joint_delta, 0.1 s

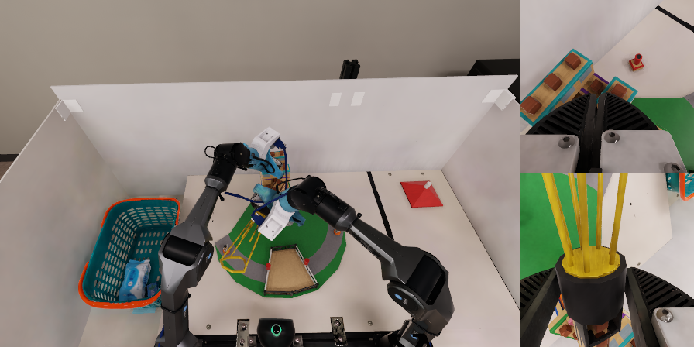R joints 43 103 -100 2 61 -107, 334 58 212, 34 39 -86, 39 77 50, 54. L joints -21 117 -119 -23 57 33, 498 18 238, 48 -53 -70, -74 -67 0, 0. Camera -80 70 905, 63 0 -78, -2 -100 -1

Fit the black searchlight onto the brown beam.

R499503492495507497459
